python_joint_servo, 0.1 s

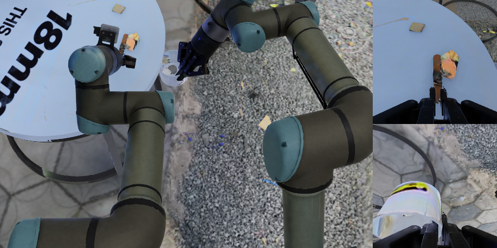R joints 92 -53 74 -93 -53 -114, 641 68 441, -27 59 -76, -93 -37 4, 7. L joints 79 -76 105 -153 -95 192, 684 234 533, 53 -19 -83, -39 -92 -4, 10. Camera 2 173 1655, 37 -7 -93, -19 -98 0
right.servo_j([1.604, -0.921, 1.285, -1.630, -0.925, -1.993])
right.gripper.move(0.007)
left.servo_j([1.380, -1.333, 1.831, -2.669, -1.656, 3.354])
left.gripper.move(0.010)

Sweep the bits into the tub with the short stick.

right.gripper.move(0.000)
left.servo_j([1.374, -1.339, 1.838, -2.673, -1.652, 3.348])
left.gripper.move(0.000)
